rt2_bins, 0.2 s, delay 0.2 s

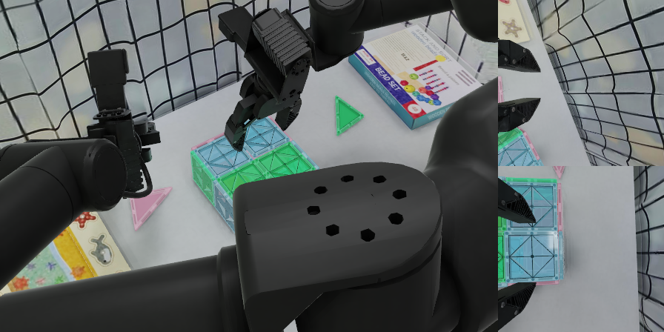R 478 -41 85, 22 0 -98, -3 -100 0, 83. L 542 169 160, 69 -32 -64, -42 -91 0, 40. Camera -108 381 872, 53 -36 -77, -56 -83 0

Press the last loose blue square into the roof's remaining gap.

0 126 128 137 128 128 128 67 128 128 128 128 128 128 161
